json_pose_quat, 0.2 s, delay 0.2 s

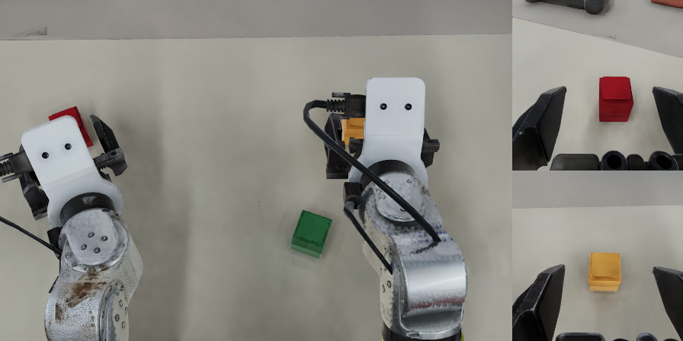R 394 -103 77, 82 4 -57, 5 -100 0, 64. L 369 202 67, 83 44 -35, 47 -88 -1, 65. Camera 84 -8 685, 38 2 -92, 6 -100 0
{"right": {"position": [0.394, -0.103, 0.077], "rotation": [0.013, -0.886, -0.023, -0.463], "gripper": 0.064}, "left": {"position": [0.369, 0.202, 0.067], "rotation": [0.142, -0.797, -0.194, -0.554], "gripper": 0.065}}

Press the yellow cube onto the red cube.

{"right": {"position": [0.406, -0.102, 0.047], "rotation": [0.005, -0.887, -0.007, -0.462]}, "left": {"position": [0.388, 0.203, 0.039], "rotation": [0.133, -0.792, -0.188, -0.566], "gripper": 0.064}}
